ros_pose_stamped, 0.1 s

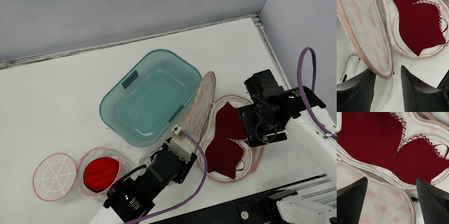R 251 -278 130, 5 -18 -98, -100 4 -6, 71. L 215 -70 138, 42 -69 -59, -79 -60 14, 39. Camera 141 -3 792, 32 -8 -94, -25 -97 0
right_pose: {position: {x: 0.2510, y: -0.2776, z: 0.1304}, orientation: {x: 0.688, y: -0.720, z: 0.082, w: 0.044}}
right_gripper: {position: 0.0706}
left_pose: {position: {x: 0.2149, y: -0.0703, z: 0.1376}, orientation: {x: 0.812, y: -0.369, z: 0.374, w: 0.256}}
left_gripper: {position: 0.0387}

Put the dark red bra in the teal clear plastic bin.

right_pose: {position: {x: 0.2660, y: -0.2666, z: 0.0858}, orientation: {x: 0.679, y: -0.729, z: 0.080, w: 0.047}}
right_gripper: {position: 0.0703}
left_pose: {position: {x: 0.2189, y: -0.0723, z: 0.1375}, orientation: {x: 0.813, y: -0.367, z: 0.375, w: 0.255}}
left_gripper: {position: 0.0384}
